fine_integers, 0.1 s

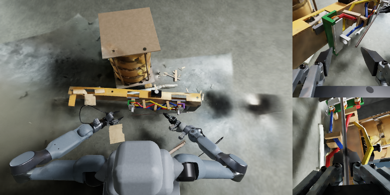R 389 -193 292, 66 73 -18, 26 1 97, 9. L 371 162 365, 51 -71 -48, -81 -59 0, 54. Camera 57 -22 1546, 36 -2 -93, -2 -100 1
38915,-19329,29241,9706,19544,17469,889,37095,16166,36494,21032,-10729,12472,5399

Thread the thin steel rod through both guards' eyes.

39034,-21184,28891,9789,19384,17457,0,37090,16166,36489,21047,-10753,12465,5493
